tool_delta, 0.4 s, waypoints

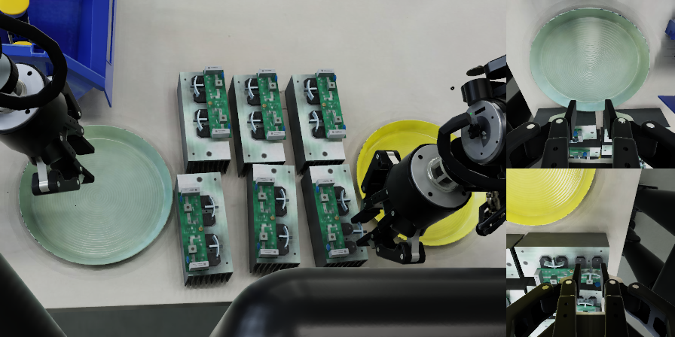R 272 759 270, -17 99 -3, 15 -1 -99, 26. L -65 744 325, 37 93 3, -7 0 100, 34. Camera 850, 16 90 40, 98 -17 0

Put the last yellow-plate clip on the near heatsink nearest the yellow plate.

R500499514500499498474 L500500500500500500499
